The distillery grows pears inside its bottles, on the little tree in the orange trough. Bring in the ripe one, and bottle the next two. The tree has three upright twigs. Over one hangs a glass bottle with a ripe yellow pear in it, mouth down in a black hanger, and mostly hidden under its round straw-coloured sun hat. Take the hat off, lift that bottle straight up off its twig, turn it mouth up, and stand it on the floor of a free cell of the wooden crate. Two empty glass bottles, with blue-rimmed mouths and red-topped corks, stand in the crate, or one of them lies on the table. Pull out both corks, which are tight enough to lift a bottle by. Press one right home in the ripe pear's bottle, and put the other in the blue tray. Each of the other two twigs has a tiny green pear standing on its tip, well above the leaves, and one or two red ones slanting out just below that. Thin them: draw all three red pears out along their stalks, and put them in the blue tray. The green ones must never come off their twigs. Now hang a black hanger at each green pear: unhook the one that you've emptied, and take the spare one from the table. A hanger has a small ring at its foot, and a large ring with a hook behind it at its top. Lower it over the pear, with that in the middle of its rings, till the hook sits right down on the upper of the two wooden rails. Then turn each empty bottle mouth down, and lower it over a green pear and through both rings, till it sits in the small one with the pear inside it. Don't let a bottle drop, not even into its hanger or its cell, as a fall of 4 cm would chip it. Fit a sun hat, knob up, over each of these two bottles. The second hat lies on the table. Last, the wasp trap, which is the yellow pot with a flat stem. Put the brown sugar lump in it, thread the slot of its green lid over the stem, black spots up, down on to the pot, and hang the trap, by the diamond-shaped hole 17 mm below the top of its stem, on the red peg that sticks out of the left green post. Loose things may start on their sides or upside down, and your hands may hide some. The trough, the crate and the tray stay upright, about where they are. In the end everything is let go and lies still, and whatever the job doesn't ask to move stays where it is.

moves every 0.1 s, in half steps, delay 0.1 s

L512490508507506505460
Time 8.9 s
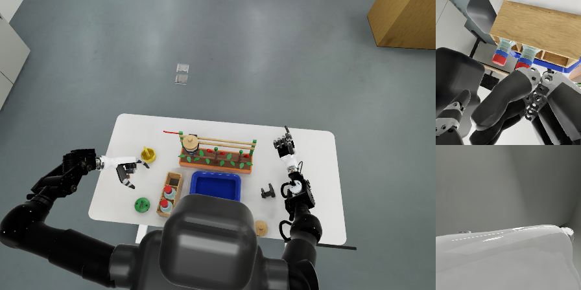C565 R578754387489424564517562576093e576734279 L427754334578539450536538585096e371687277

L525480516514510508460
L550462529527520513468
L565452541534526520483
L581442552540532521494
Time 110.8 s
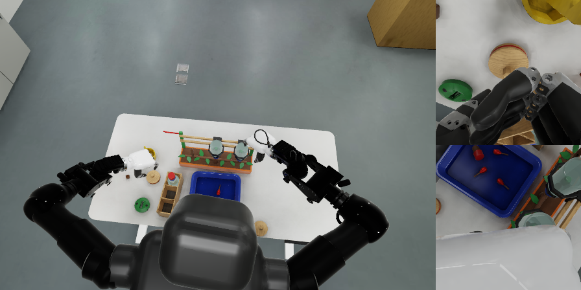C565 R538738351467593486454497589066e601683276 L429781350526591469578500563039e381691293

R568494473491512516500
R550496485496508511500
R523496492499504506500
R512498498
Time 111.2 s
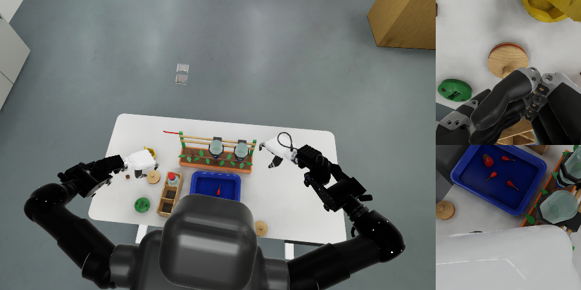C565 R549737347456588484461497592066e606681265 L429781350526591469578500563039e381691293

hold
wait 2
L500514500
L500528500
L502538498
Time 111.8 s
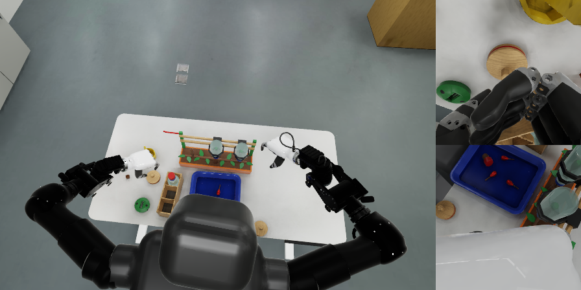C565 R550736347456588485461497592066e606681265 L429782350526591469578499563039e381692293

L502540498
L501536496
L501532496
L501518496
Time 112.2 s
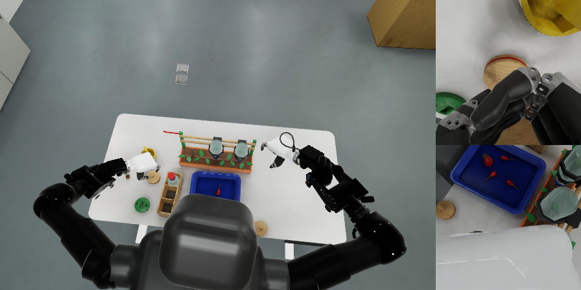C565 R550736347455588485461497592066e606681265 L430790350526591469578499563039e383696295

L501508496
hold
hold
hold
L500502500500500502463
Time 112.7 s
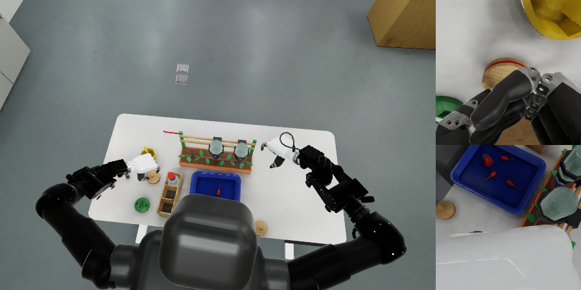C565 R550736347455588485462497592066e606681264 L430791350526591469578499563038e384697295

L500500500500500500463
L502500498498500500489
L500500500500500500489
L500500502500500500489
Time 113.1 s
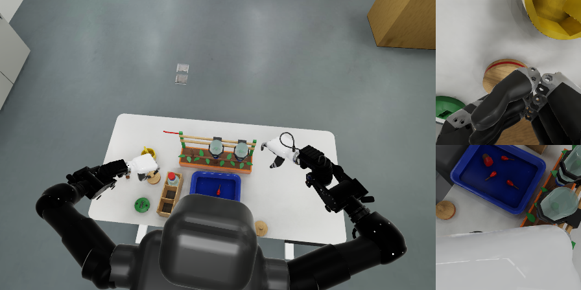C565 R550736347455588485461497592066e606681264 L430791350526591468578500563014e384697295

L500480502
L500460502
L518434519
L535418534504502499490
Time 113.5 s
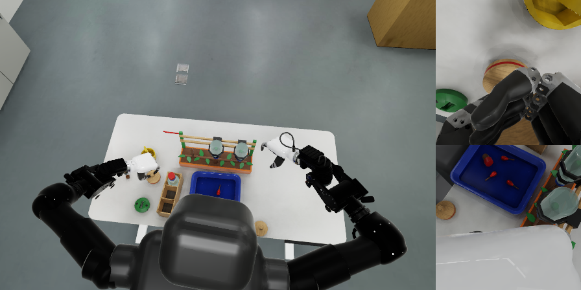C565 R550736347455588485461497592066e606681264 L431786350525591467578501563014e383694295

L555408547506506499490
L566408549504508499490
L578410549504510497490
L582414546504510497490
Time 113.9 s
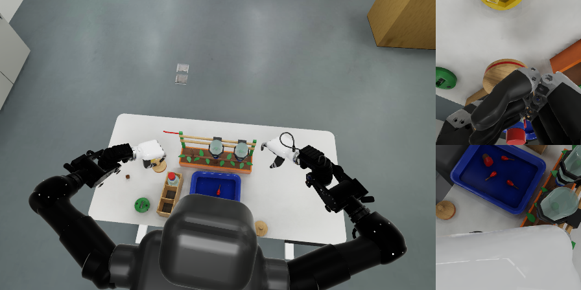C565 R550736347455588485461497592066e606681264 L441770358525591468580500560014e385687298

L583418544504508499490
L587418541504508499490
L592420534504510499490
L595422529504512497490
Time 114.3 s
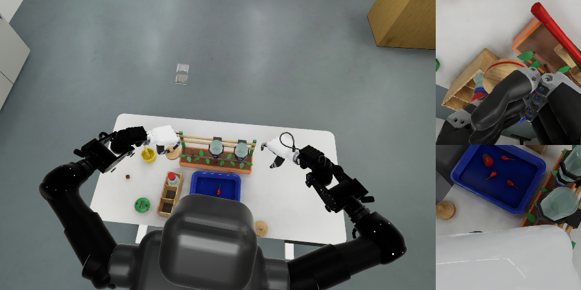C565 R550736347455588485461497592066e606681264 L460752367523592468583498555015e395682306

L601428520502512498490
L605434515500510500490
L613440504500512500490
L615446495500514500490
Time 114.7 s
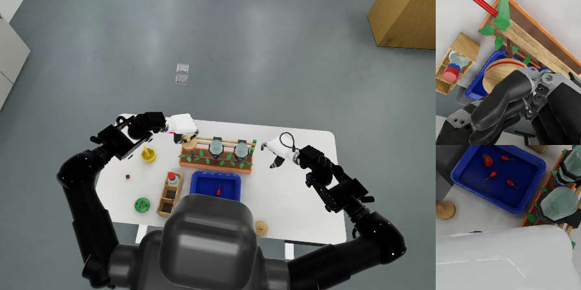C565 R550736347455588485461497592066e606681264 L477740370522592466586498550015e405679312

L609462484498514500490
L604472479498514500490
L578486480498510500490
L556492484500508500490
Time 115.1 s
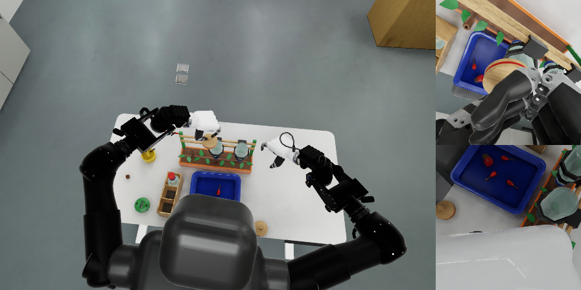C565 R550736347455588485461497592066e606681264 L497734367519591463590499543015e419677316

L525496493
L510496498
hold
hold
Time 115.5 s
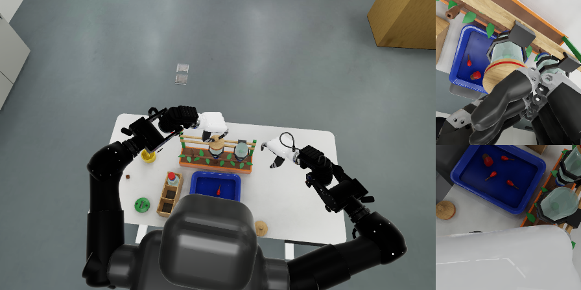C565 R550736347455588485461497592066e606681264 L502733365517591463591499541015e424677316

hold
L500506502
L499514504
L498520502
L498522500498498502490
L500520500
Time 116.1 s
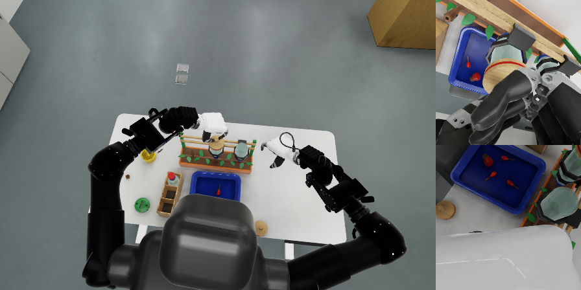C565 R550736347455588485461497592066e606681264 L502735366517591463591499541015e424678317

L500520500
L498520502
L498518502
L500512500
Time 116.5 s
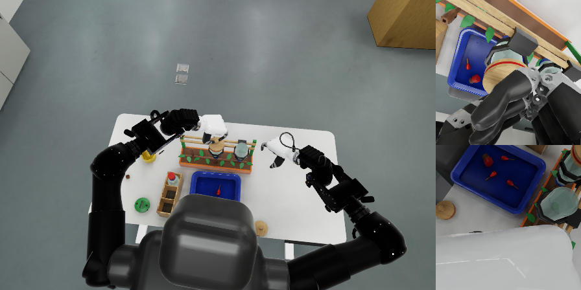C565 R550736347455588485461497592066e606681264 L502739366517591462591500541015e425679317

L500506500
hold
hold
R499514484500494500468 L500502500500502500529
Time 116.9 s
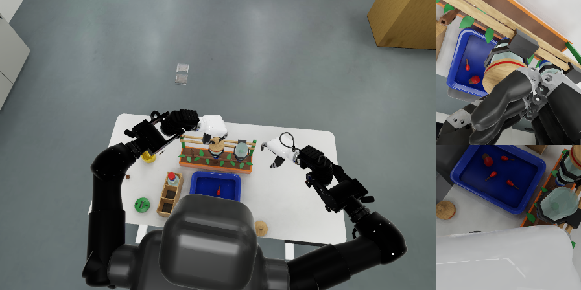C565 R550736347455588485461497592066e607681264 L502739366517591463591500541015e425680317

R500528469500488498468 L500502500500502500529
R504552444499480496487 L498502500500500500519
R503566426501474496500 L498500500500500500505
R504578412499472496500 L495480507
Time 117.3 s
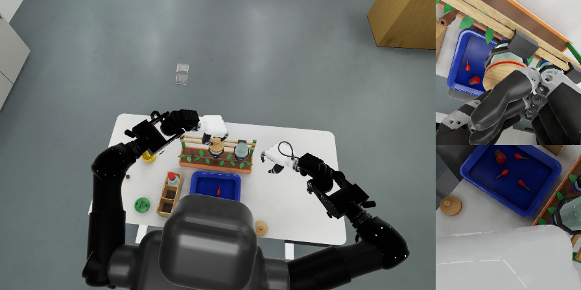C565 R550743338459589480450496587037e608682261 L502740366517591463591500541034e425680317

R504580410499470496500 L493462516
R503582408497470496500 L492452522
R503582408497470496500 L493454520
R501582406499470496500 L496472513
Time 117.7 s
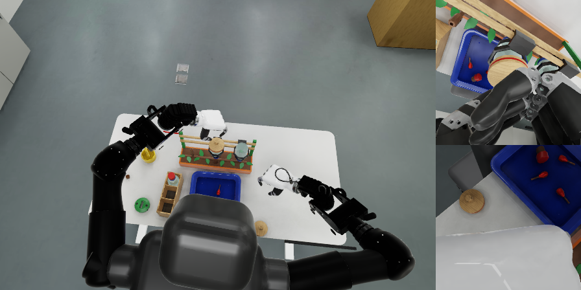C565 R550759320467590473432498573037e609683255 L500733369517591462591500541034e426677317

R501580406500470498500 L499488506
R500576411498470498500
R501572418497472496500
R497554440500480498500
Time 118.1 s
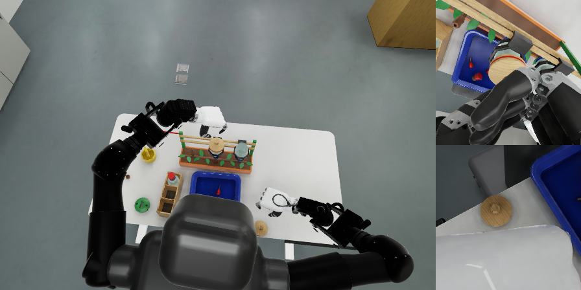C565 R551777300478592466416500554037e610686254 L500731370517591462591500541034e427676317

R497536460500488500500
R499518482500494500500
R499506494
hold
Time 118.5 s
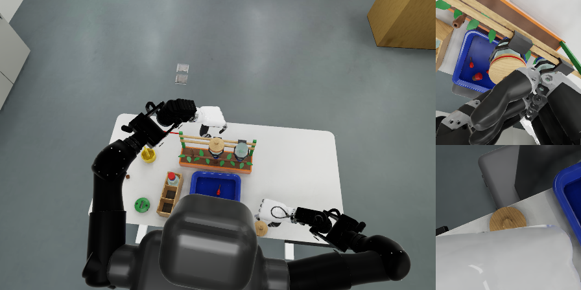C565 R550781295480591465413500549037e610688255 L500731370517591462591500541034e427676317

hold
R497514494
R494528491
R491536485
R489536486
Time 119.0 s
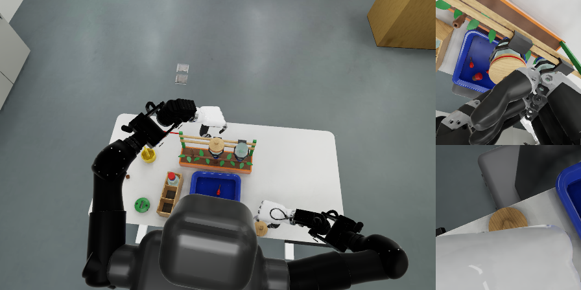C565 R550786293480592465413500549037e609690256 L500731370517591462591500541034e427676317

R489532486
R492528489
R495516493
R497506496
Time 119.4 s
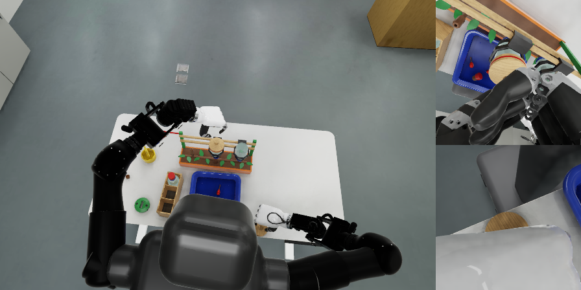C565 R548791291480592465413500549037e609693257 L500731370517591462591500541035e427676317

hold
hold
R498500500500502500464
R500500500500502500464
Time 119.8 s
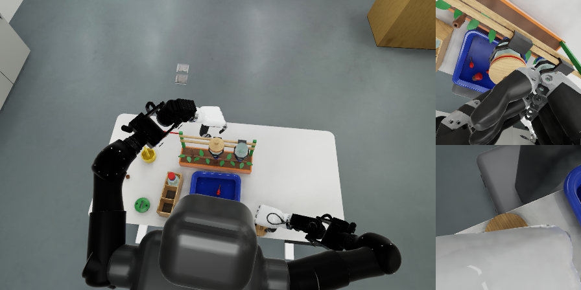C565 R548791291480592465413500549026e609694257 L500731370517591462591500541035e427676317

R500500498500500500489
R500500500500500500489
R500500500500500500489
R500480502
R500462502
R496436523502504500490
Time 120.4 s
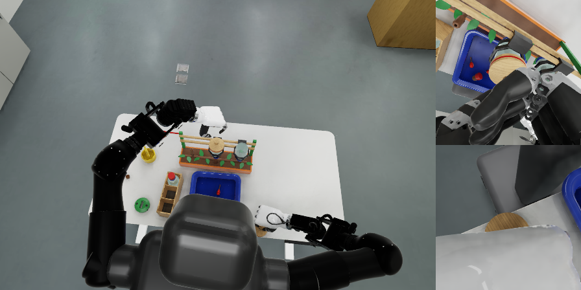C565 R548789291480591464413500549015e609692257 L500731370517591462591500541035e427676317

R493418540502506500490
R489408559502508500490
R485406572502510498490
R480408579504510499490
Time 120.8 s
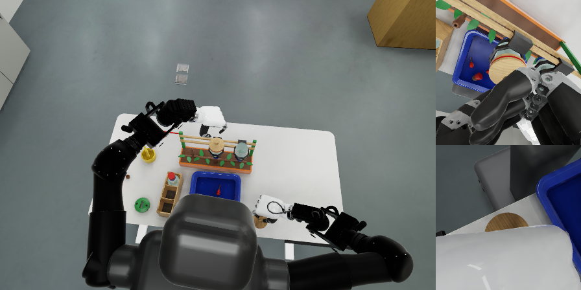C565 R545771301478591464416501555015e610684254 L500731370517591462591500541035e427676317

R480410579506510501490
R478414579504510499490
R474416582502510500490
R472420589504510499490
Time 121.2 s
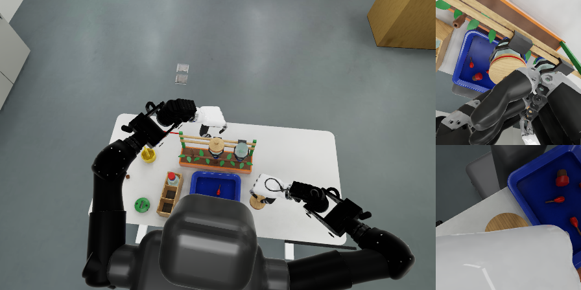C565 R542755314475591467421501561015e609682257 L500731370517591462591500541035e427676317

R472426593504510499490
R469432597504512501490
R468438600504512501490
R466448602502512500490
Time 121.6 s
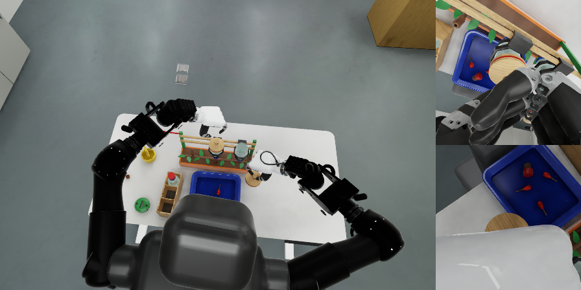C565 R537741333472591470427500568015e605682268 L500731370517591462591500541035e427676317

R464454604502514500490
R463468598502514502490
R464480592502512502490
R472490568500508500490
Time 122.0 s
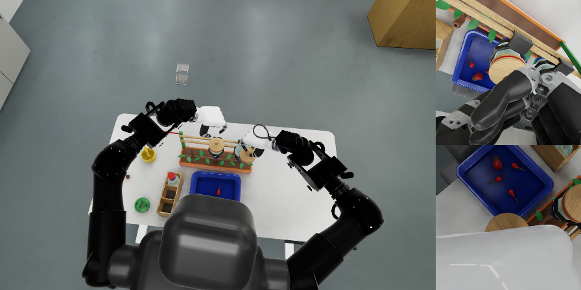C565 R531734354469591474435500576015e597682282 L500731370517591462591500541035e427676317

R478494547500504500490
R488498523
R495500507
hold
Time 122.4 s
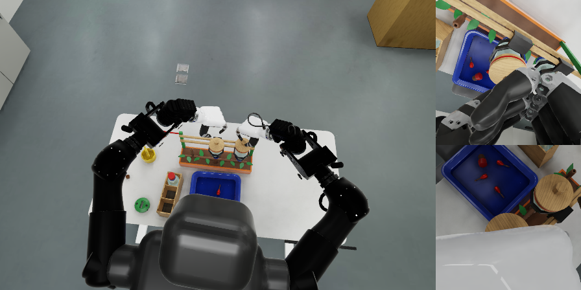C565 R528733362468591475437500578015e591683289 L500731370517591462591500541035e427676317

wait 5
R500508500
R500516502
R500520500
R500520500
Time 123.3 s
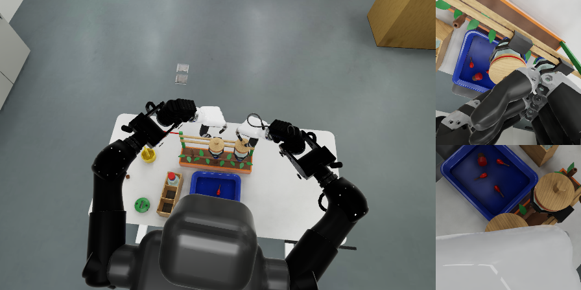C565 R528735362468591475437500578015e590683289 L500731370517591462591500541035e427676317

R500520500
R498520500
R500518500
R500518500
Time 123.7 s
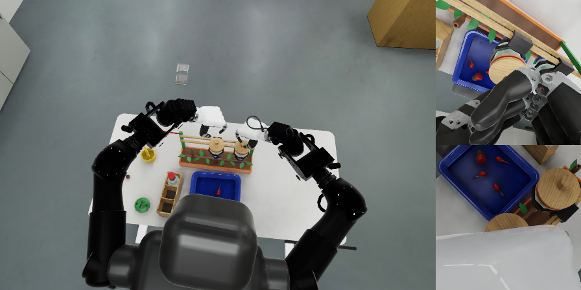C565 R528738362468591475437500578015e590685289 L500731370517591462591500541035e427676317

R500512500
R500506500
hold
hold
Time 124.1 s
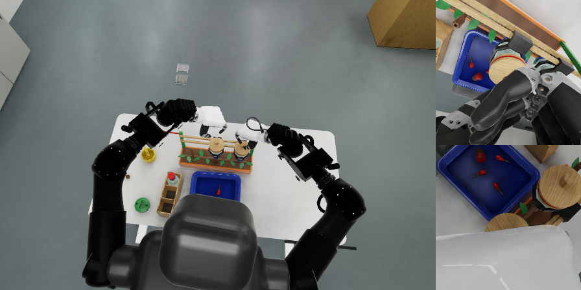C565 R528740362468591475437500578015e590686290 L500731370517591462591500541035e424676316

R500500500502502502529 L483510495500492498493
R500500500502502502529 L464520492499486496493
R502500500500500500519 L424540487495476495500
R502498502500500500505 L401552484495466493500
R507478507 L385562481495462493500
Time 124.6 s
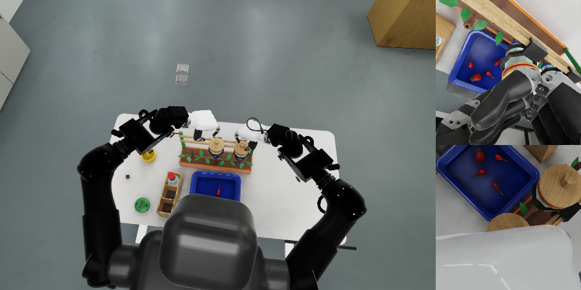C565 R528740362468592475437499578035e591685289 L492735368524590464585498552033e414678314

R512462510 L380564479494460491500
R517452515 L378564480494458491500
R517454515 L378564478492458491500
R510472510 L382566475492460491500
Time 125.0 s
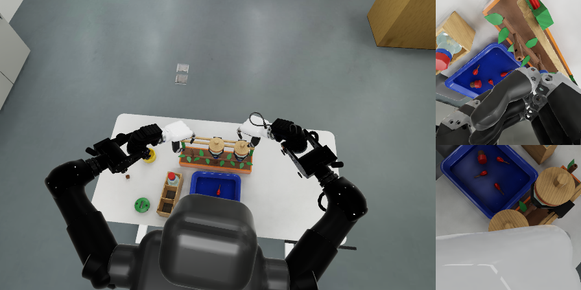C565 R530733364468591475437500578035e590683289 L467749364541587472565494576033e392683304

R505488505 L380568475492460491500
L381566473492460491500
L380566475493458493500
L381566473493458493500
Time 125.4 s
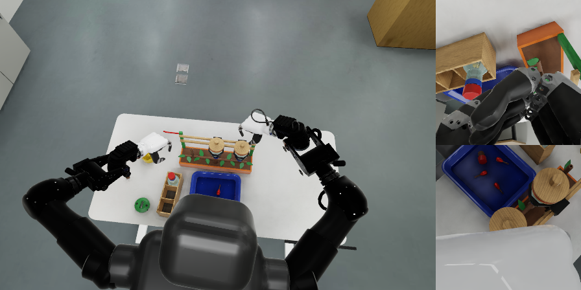C565 R531731365468591475437499578035e590682290 L447759360552583481544493589033e381686294

L383568473495460493500
L383568471493460493500
L381568471493458493500
L381566473495460493500
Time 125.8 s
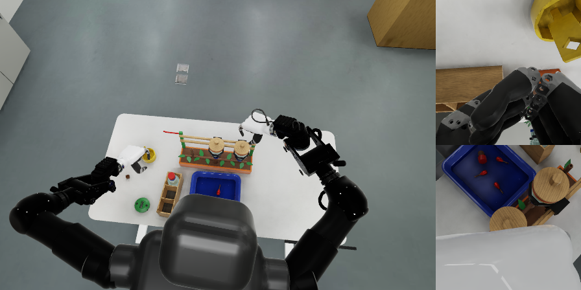C565 R531731365468592475437499578035e590682289 L422773356562578496513495599033e375689284

L383568471493460493500
L389564472493462493500
L397560472493464493500
L423546478495474497500
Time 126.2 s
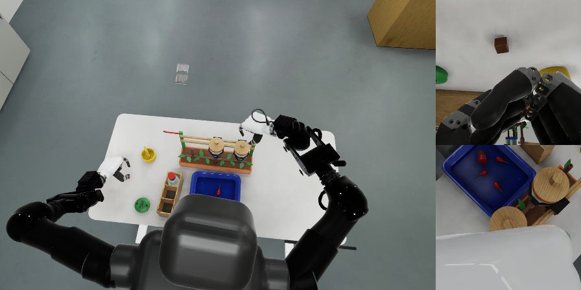C565 R531731365468592475437499578035e590682289 L402784352566575509488498599033e373691280

L448534483498484498500e495522485
L476518492498492498500e498516488
L489516484
L499504494
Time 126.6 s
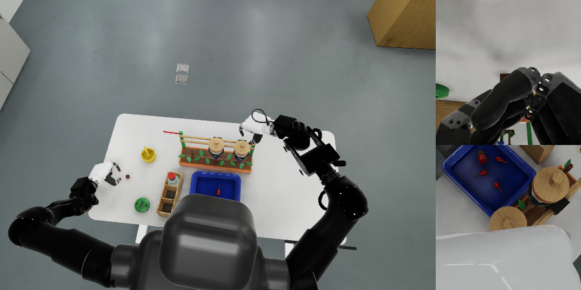C565 R531731365468592475437499578035e590682289 L393789350565574515478500598033e372695278

hold
hold
L510514500
L523528502
L531532504
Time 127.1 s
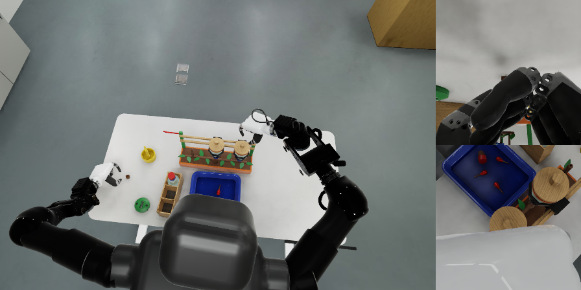C565 R531731365468592475437499578035e590682289 L395791350565574515478500598033e373697279

L531532504
L521524504
L514516501
L504508501
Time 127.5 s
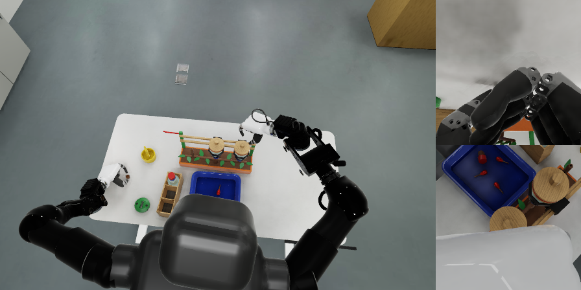C565 R531731365468592475437499578035e590682289 L400796351566574514478500598033e375701281

hold
hold
hold
hold
L500500500502498500469
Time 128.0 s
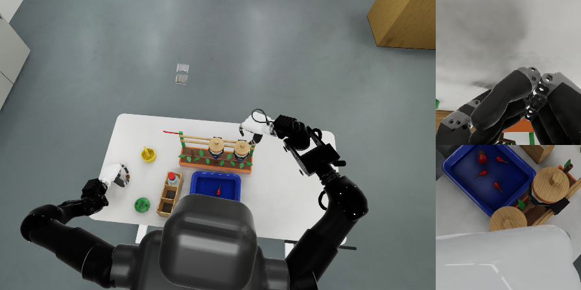C565 R531731365468592475437499578035e590682289 L400796351566574514478500598033e375702281

L500500500502500500469
L502502498500500500489
L502500500500500500489
L500500500500500500489
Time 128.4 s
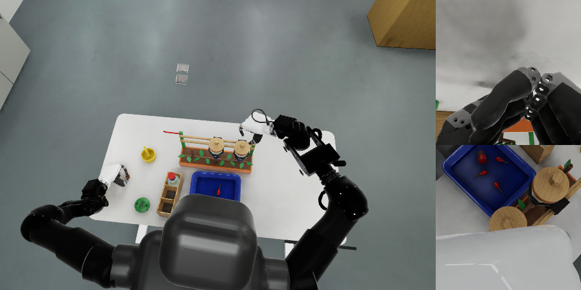C565 R531731365468592475437499578035e590682289 L400796351565574515478500597015e375701281

L500482500
L500464500
L512454522502496500490
L524454542502492500490
L551456568502490500490
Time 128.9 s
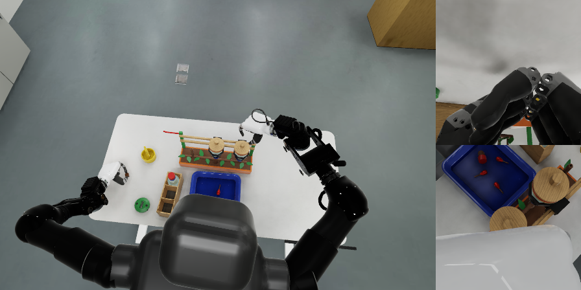C565 R531731365468592475437499578035e590682289 L402790354565574516475501597015e375698282

L567462585502486500490
L578464589504488497490
L572468582502490498490
L552476562502492498490
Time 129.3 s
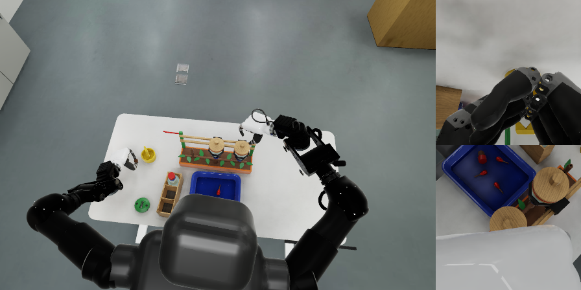C565 R531731365468592475437499578035e590682289 L413784370562575523464501593015e380700290

L541482543
L518492521
L508494511
L501496504
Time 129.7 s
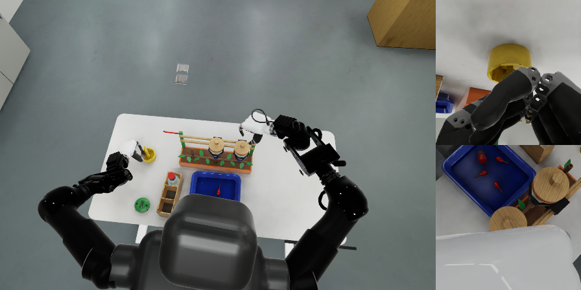C565 R531731365468592475437499578035e590682289 L418782375563574524463501593014e384702294

L501496504
L500496502
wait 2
L499510504
L499524504500498502490
L500530500
L502530498
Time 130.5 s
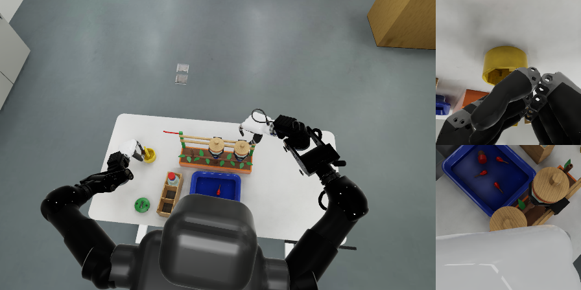C565 R531731365468592475437499578035e590682289 L418785376562574525462500593014e385703295

L500520498
L500510498
hold
hold
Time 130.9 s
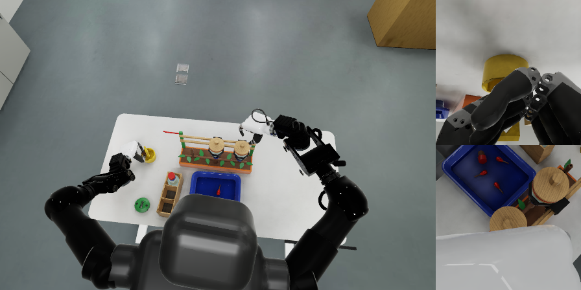C565 R531731365468592476437499578035e590682289 L418787376562575525462500593014e386705295

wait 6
L500500500500500500523
L500500500500500500523
L500500500500500500514
hold
L489486494
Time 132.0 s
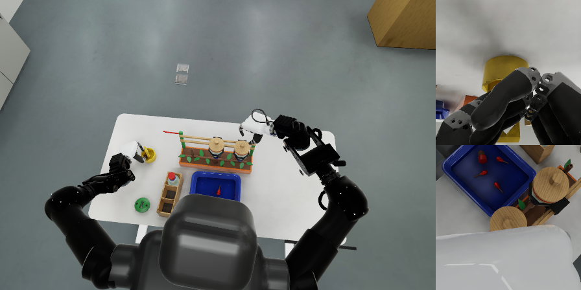C565 R531731365468592476437499578035e590682289 L418787376562575525462500593028e385704295

L478472490
L467464474500508500500
L466462459500514500500
L472486424500530500500
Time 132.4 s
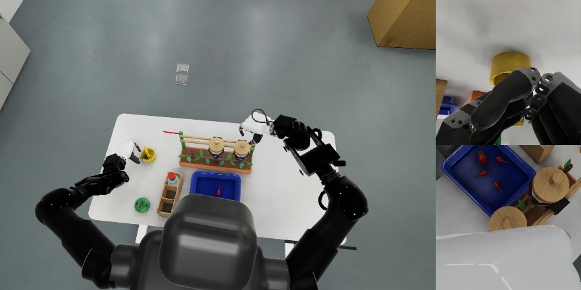C565 R531731365468592476437499578035e590682289 L415782372563574522467500594028e381700291

L487510397500544498500
L488524382497546496500
L489522386497546496500
L489522386498546498500
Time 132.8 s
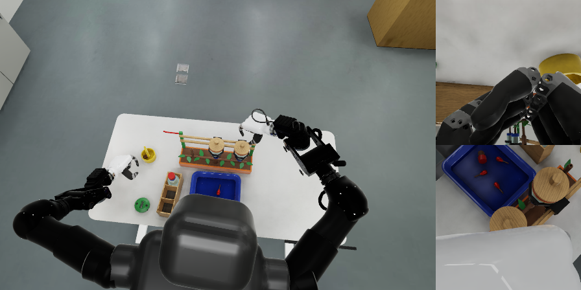C565 R531731365468592476437499578035e590682289 L414784349569572497504500600028e374694281

L491522388500546498500
L489520396500544498500
L491520406498540498500
L492514434498528498500
